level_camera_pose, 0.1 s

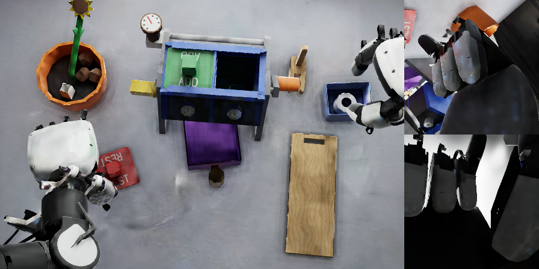R 229 770 289, -75 64 18, -9 17 -98, 41, tips 43 107 69, 46 41 75, 27 74 5, 40 74 -9, 51 73 -27. L -161 846 182, 61 76 22, -35 0 94, 34, tips 35 -103 70, 35 -43 72, 12 -75 5, 24 -76 -10, 38 -78 -26. Camera 890, 0 96 27, 100 0 0
R557693322425564518491517402041t500500500i500500500m500500500r500500500l500500500 L460712295561576522465500594034t500500500i500500500m500500500r500500500l500500500

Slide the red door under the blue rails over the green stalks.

R557693322425564518491517402040i500501500 L462715297560577522466500594041t500501500i500499500
